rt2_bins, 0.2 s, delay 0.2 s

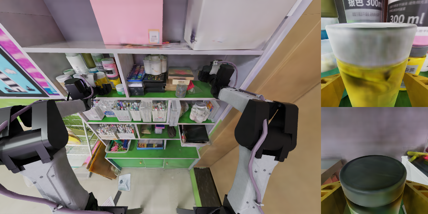R 655 -312 375, 100 -3 1, -3 -100 0, 72. L 594 393 312, 99 -15 -4, -15 -99 1, 83. Camera 42 7 610, 74 0 -67, 0 -100 1

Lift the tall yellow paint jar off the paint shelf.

0 137 127 125 129 128 128 97 128 128 128 128 128 128 38
